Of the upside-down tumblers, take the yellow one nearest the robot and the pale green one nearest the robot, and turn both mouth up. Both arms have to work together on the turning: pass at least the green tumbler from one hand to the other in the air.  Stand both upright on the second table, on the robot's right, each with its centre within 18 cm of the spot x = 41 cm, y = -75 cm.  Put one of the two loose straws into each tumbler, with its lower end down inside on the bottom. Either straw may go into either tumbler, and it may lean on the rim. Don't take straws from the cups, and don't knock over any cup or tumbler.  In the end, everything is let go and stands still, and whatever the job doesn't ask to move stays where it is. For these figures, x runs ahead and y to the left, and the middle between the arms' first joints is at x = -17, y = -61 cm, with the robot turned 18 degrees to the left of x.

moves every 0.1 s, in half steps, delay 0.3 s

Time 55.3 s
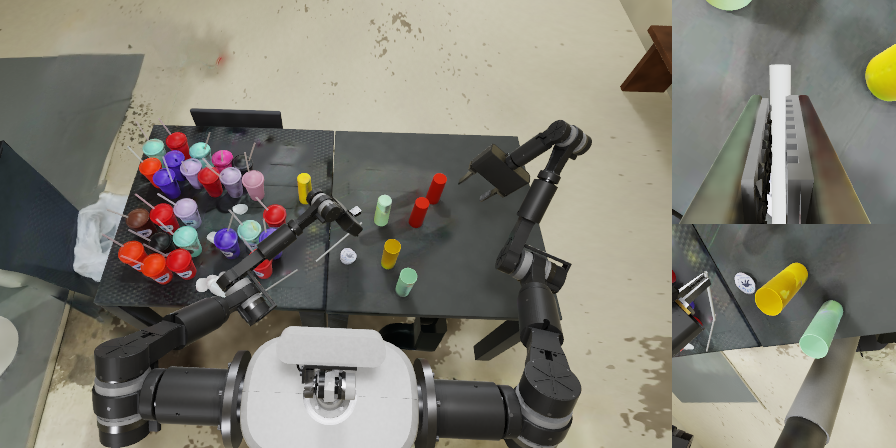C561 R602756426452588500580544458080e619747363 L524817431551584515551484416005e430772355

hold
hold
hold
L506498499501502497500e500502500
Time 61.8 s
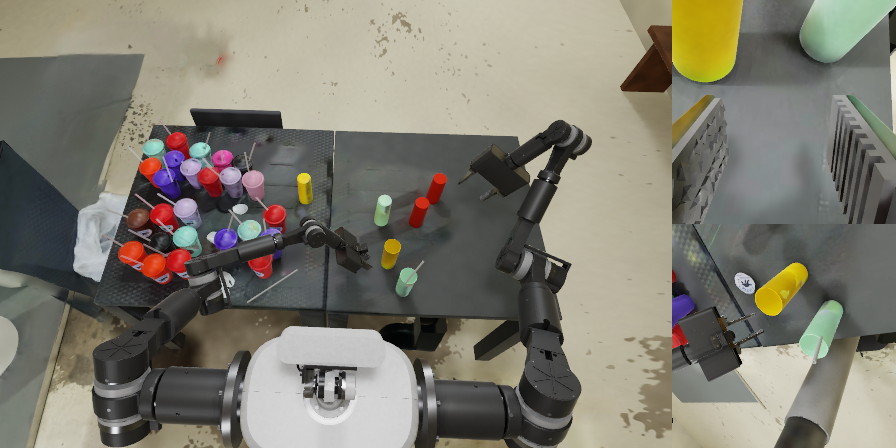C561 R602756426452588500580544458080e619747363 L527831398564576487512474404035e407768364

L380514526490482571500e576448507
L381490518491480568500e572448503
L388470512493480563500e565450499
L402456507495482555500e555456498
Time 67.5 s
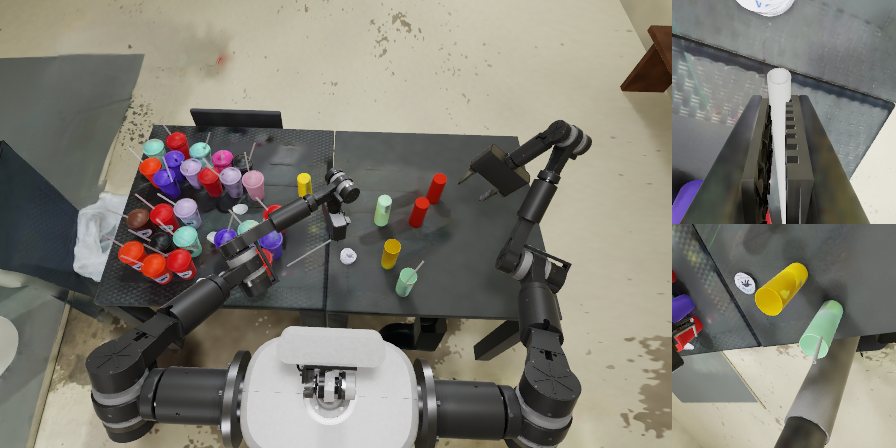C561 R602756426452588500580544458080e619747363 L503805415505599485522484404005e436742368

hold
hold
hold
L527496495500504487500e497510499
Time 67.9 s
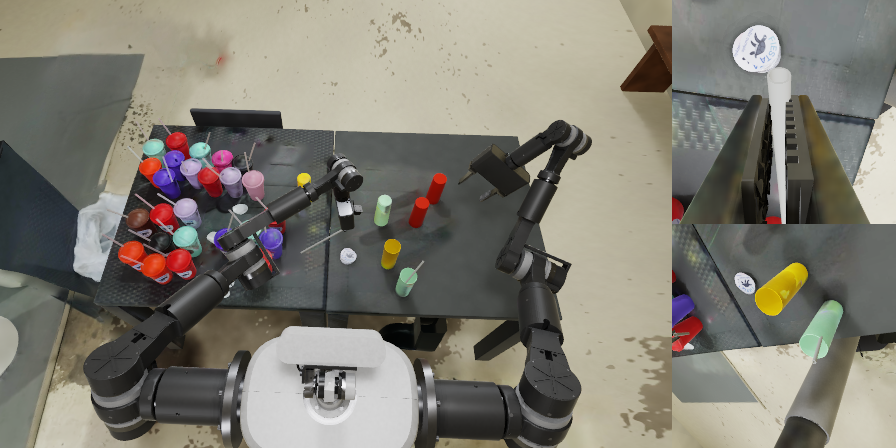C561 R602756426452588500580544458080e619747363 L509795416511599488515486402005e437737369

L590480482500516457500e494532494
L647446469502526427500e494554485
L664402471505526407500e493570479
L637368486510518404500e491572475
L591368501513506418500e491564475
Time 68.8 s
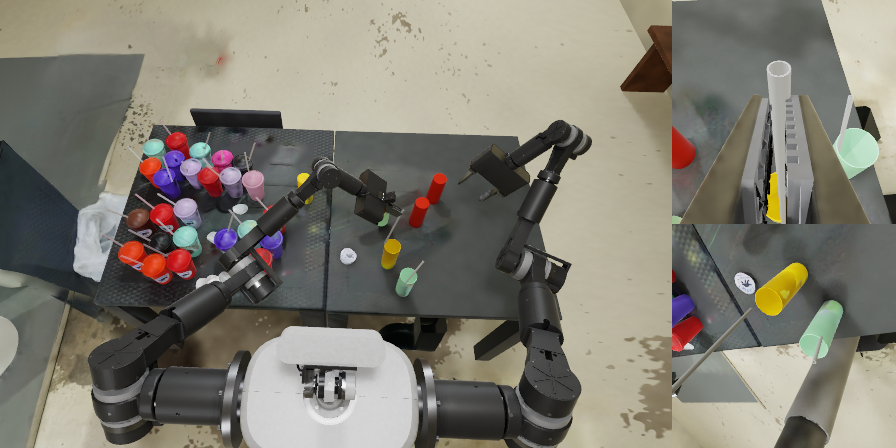C561 R602756426452588500580544458080e619747363 L550763412583555488485500401005e434754364

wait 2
L505550504499498498500e497524490
L506666503499496498500e490574464
L502754487498494501500e486608440
L495720473495494503500e486592444
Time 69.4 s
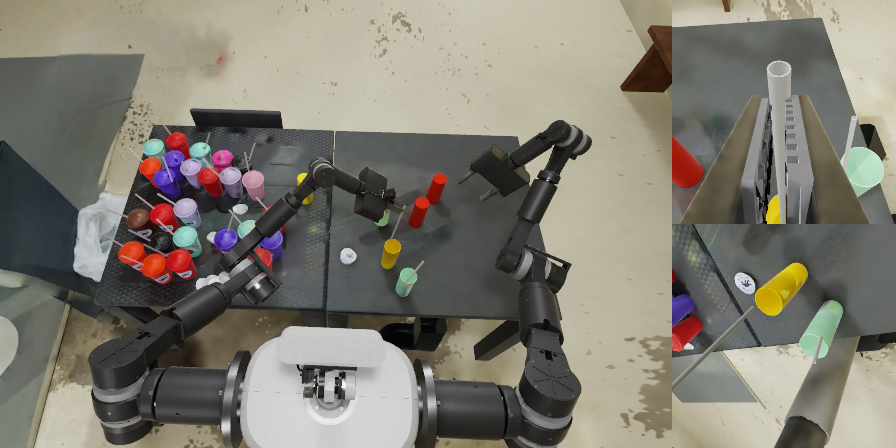C561 R602756426452588500580544458080e619747363 L550764413584553488486500401005e434758362

L495604478e492542472
L499524494
L500502500
hold
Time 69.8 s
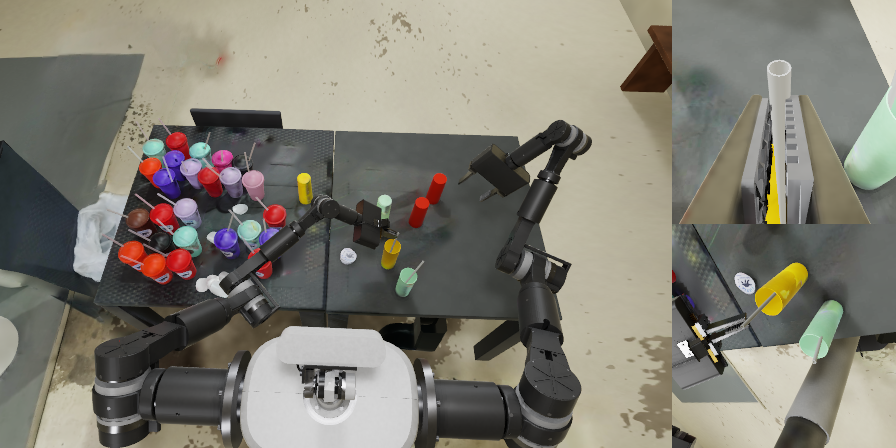C561 R602756426452588500580544458080e619747363 L550803411584553491489499401005e432773354

hold
L500500500500500500530
L500498500500500500530
L500498500501500502514e484492513
Le484492513
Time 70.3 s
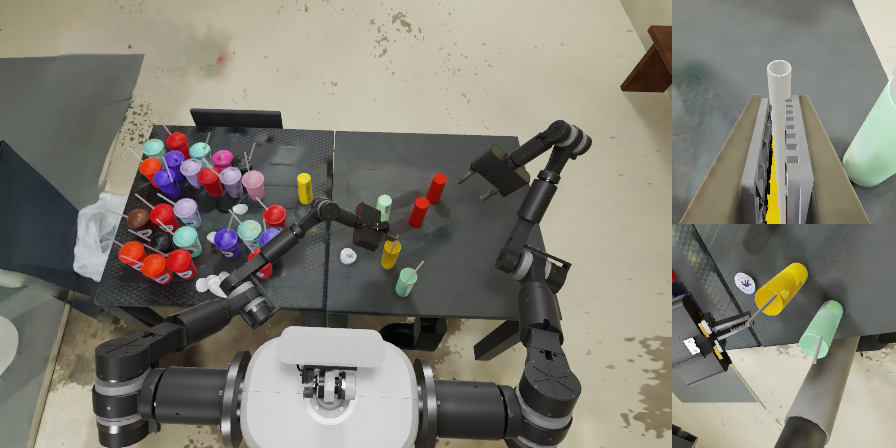C561 R602756426452588500580544458080e619747363 L550805410584553490489499401020e431774354

L495504503
hold
hold
hold
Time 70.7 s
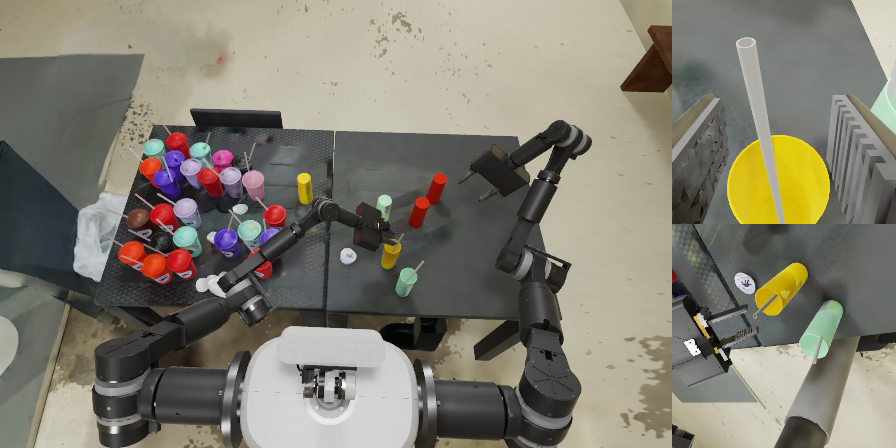C561 R602756426452588500580544458080e619747363 L550805410584554490489499401035e430773355

L479468511501500497500e474494514
L432402525e414476548
L397364519e370454567
L410396505e388456553
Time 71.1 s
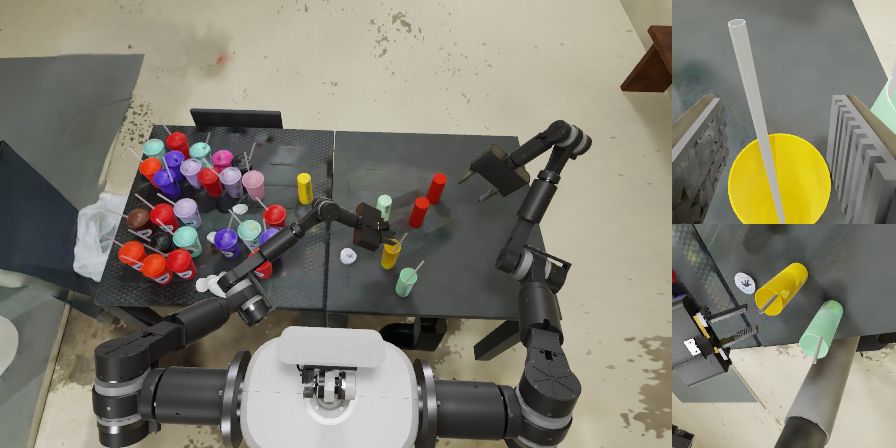C561 R602756426452588500580544458080e619747363 L549802411584553490489499401035e425771357

L454460502e446478522
L487496505
hold
hold
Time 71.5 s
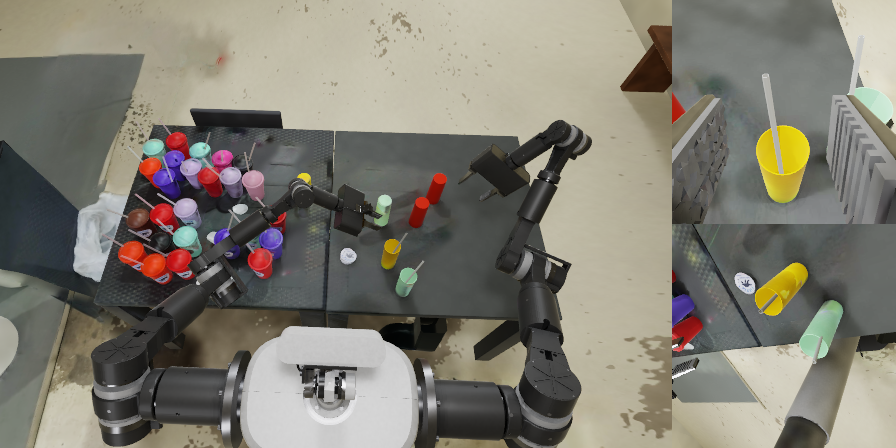C561 R602756426452588500580544458080e619747363 L534781412585552491489500401035e410766365

hold
hold
hold
hold
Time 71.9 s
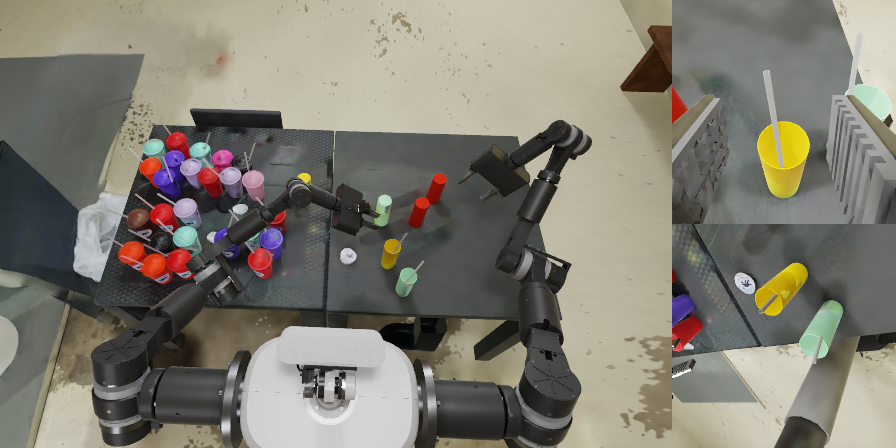C561 R602756426452588500580544458080e619747363 L533781412585553491489500401035e408765366

hold
hold
hold
hold
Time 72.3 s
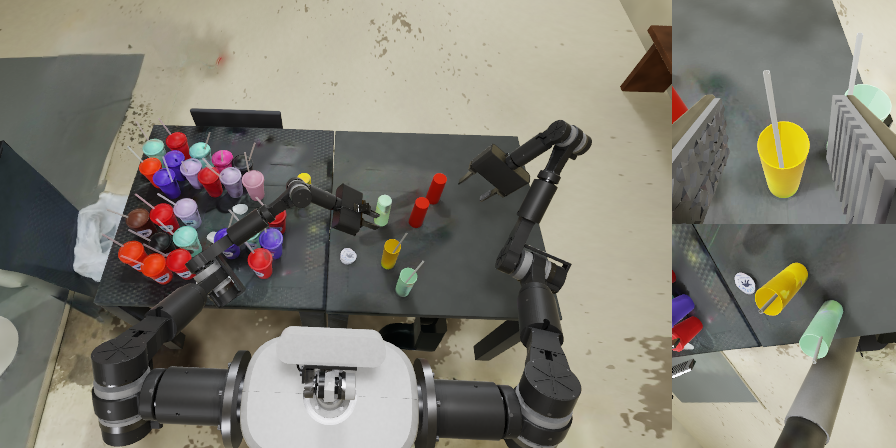C561 R602756426452588500580544458080e619747363 L533781412585553491489500401035e408765366

hold
hold
hold
hold
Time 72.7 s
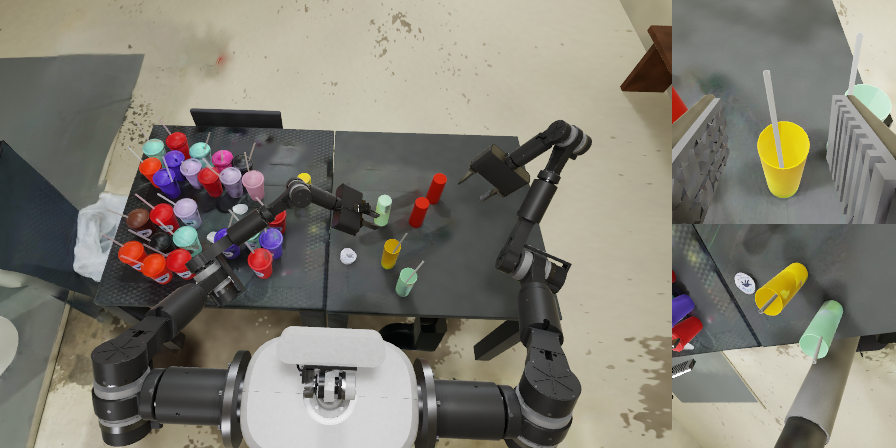C561 R602756426452588500580544458080e619747363 L533781412585553491489500401035e408765366

done
